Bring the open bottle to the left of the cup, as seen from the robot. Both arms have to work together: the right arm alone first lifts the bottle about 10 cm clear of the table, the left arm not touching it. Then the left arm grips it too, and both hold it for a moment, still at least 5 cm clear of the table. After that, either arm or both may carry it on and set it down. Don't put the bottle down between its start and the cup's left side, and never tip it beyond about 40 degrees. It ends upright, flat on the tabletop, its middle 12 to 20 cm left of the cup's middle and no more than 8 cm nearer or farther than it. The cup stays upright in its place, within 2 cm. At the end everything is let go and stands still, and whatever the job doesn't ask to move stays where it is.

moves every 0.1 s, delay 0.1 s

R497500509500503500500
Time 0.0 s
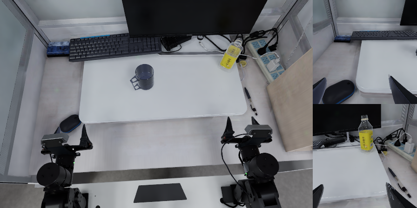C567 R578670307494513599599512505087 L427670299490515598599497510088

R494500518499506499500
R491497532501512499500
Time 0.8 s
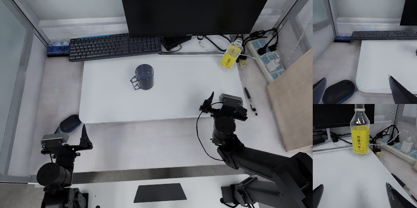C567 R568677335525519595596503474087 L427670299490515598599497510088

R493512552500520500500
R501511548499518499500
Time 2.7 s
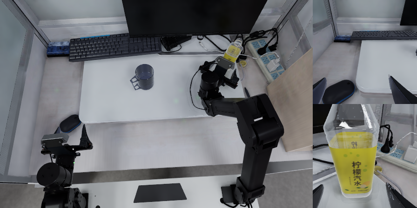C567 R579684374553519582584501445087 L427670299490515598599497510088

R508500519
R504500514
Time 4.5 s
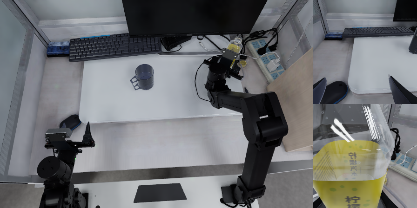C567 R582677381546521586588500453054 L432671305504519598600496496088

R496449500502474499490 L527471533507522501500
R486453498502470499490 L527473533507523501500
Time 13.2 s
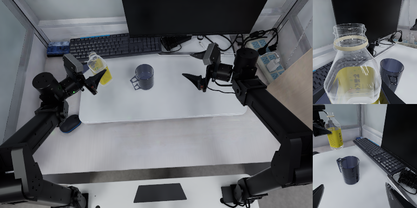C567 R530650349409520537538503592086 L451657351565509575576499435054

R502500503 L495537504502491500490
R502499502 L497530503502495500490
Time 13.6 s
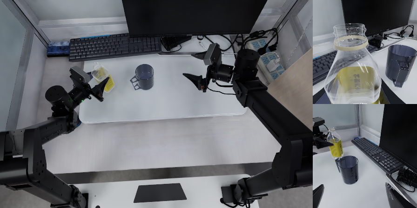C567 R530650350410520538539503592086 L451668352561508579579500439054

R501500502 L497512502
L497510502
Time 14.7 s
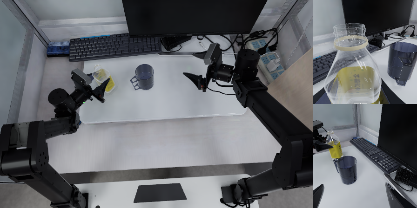C567 R531650350411521540541502591086 L450670352561505579579502439054

L497507501497498500490
L498504500497499500534
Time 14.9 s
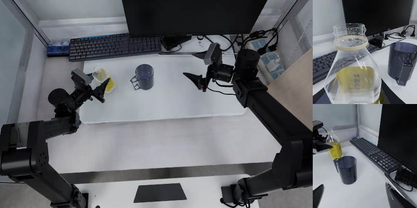C567 R531650350411521540541502591086 L450670352561505579579502439054

L498502500497499500534
L499501500498499500529
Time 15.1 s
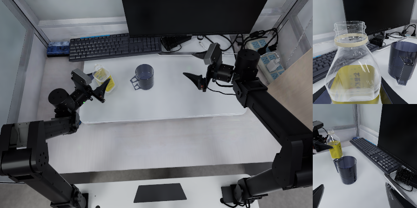C567 R531650350411521540541502591086 L450672352560507580580500440068

L501494500502501500510
L497490494
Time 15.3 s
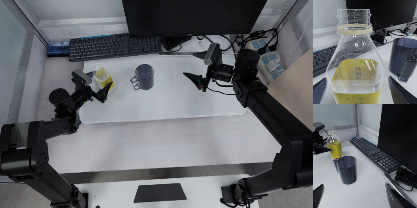C567 R531650350411521540541502591086 L449673352559509581581499441086

L494488487503501500500
L488485478503502500500
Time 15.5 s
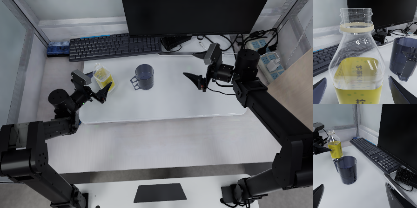C567 R531650350411521540541502591086 L447673351557510581582498442087

L485483472503503501500
L484483471503503501500
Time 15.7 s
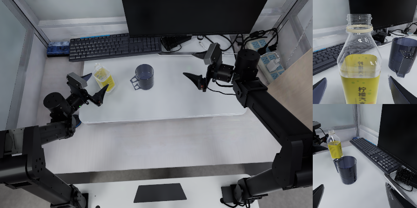C567 R531650350411521540541502591086 L445671347557509581582499443087

L486485472502503500500
L490489478502503500500
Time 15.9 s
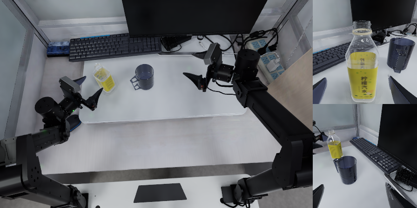C567 R531650350411521540541502591086 L441669342557509582582499443087

L493490483502503500500
L499492490502503500500
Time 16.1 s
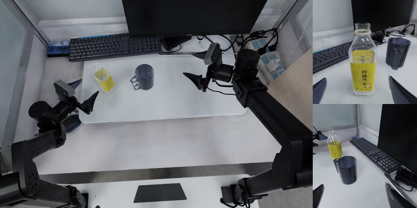C567 R531650350411521540541502591086 L438668339557508581582499442087

L502493495502502500500
L503494498
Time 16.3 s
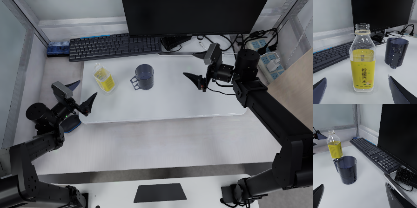C567 R531650350411521540541502591086 L437668337558508581582499442087

L503494498
L503494498502502501500
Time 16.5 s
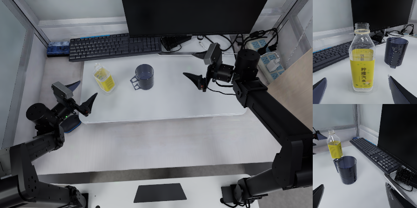C567 R531650350411521540541502591086 L437668337558508581582499442087

L503493499502502501500
L503495499
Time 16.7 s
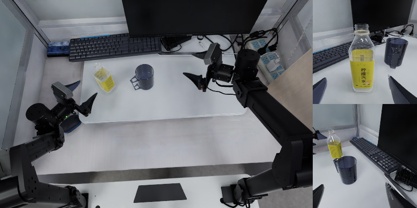C567 R531650350411521540541502591086 L438667337558508581581499442087

L502498500
hold
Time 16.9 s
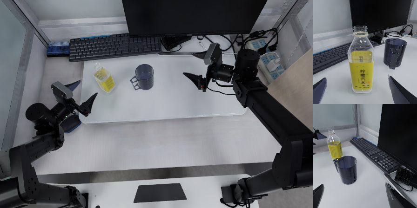C567 R531650350411521540541502591086 L438667337559508581581500441087

hold
hold
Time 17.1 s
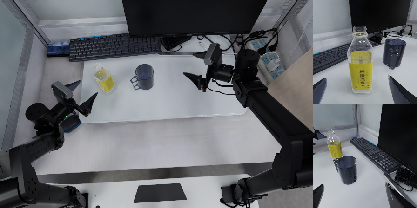C567 R531650350411521540541502591086 L438666337559507581581500441087

hold
hold
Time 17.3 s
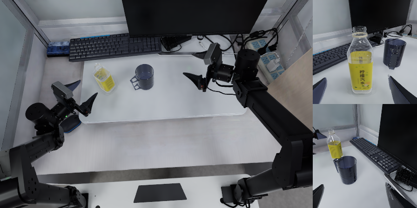C567 R531650350411521540541502591086 L438666337559507580581500441087

hold
hold
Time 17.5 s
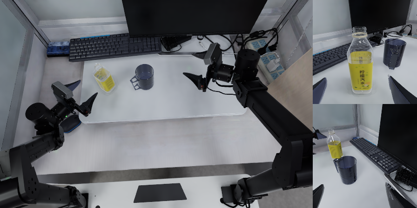C567 R531650350411521540541502591086 L438666337559507580581500441087

hold
hold
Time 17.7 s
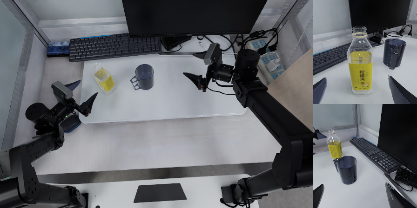C567 R531650350411521540541502591086 L438666337559507580581500441087

hold
hold
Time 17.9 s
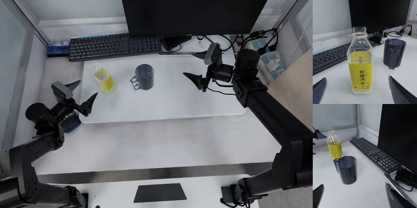C567 R531650350411521540541502591086 L438666337559507580581500441087

hold
hold
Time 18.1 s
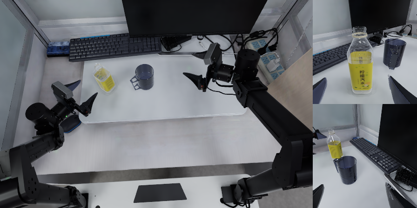C567 R531650350411521540541502591086 L438666337559507580581500441087

done
